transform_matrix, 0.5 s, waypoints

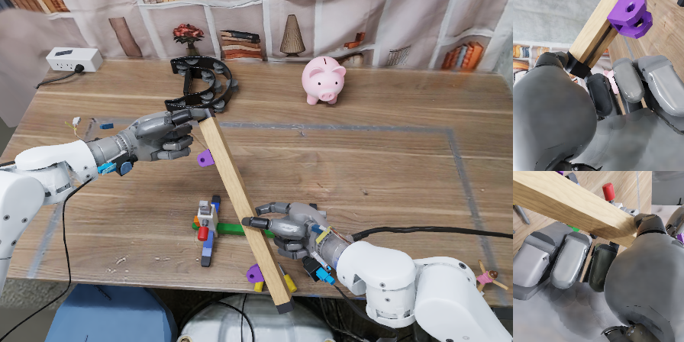R 386 21 176, 3 97 -24, -59 21 78, 26, tips -37 -147 233, -36 -183 234, -9 -140 134, 11 -142 126, 27 -153 114. L 551 110 279, 2 -97 25, 61 -18 -77, 26, tips -39 151 227, -39 186 228, -13 148 138, 9 151 137, 24 157 119. Camera 111 -3 786, 53 2 -85, 3 -100 0
right matrix: -0.806 -0.592 0.032 0.386 -0.119 0.215 0.969 0.021 -0.580 0.777 -0.244 0.176; gripper: 0.026; thumb: -0.037 -0.147 0.233; index: -0.036 -0.183 0.234; middle: -0.009 -0.140 0.134; ring: 0.011 -0.142 0.126; little: 0.027 -0.153 0.114
left matrix: -0.794 0.608 0.020 0.551 -0.165 -0.183 -0.969 0.110 -0.585 -0.773 0.246 0.279; gripper: 0.026; thumb: -0.039 0.151 0.227; index: -0.039 0.186 0.228; middle: -0.013 0.148 0.138; ring: 0.009 0.151 0.137; little: 0.024 0.157 0.119

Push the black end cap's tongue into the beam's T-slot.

right matrix: -0.803 -0.595 0.034 0.386 -0.116 0.213 0.970 0.021 -0.584 0.775 -0.240 0.176; gripper: 0.000
left matrix: -0.790 0.612 0.025 0.546 -0.168 -0.178 -0.969 0.108 -0.589 -0.770 0.244 0.276; gripper: 0.000
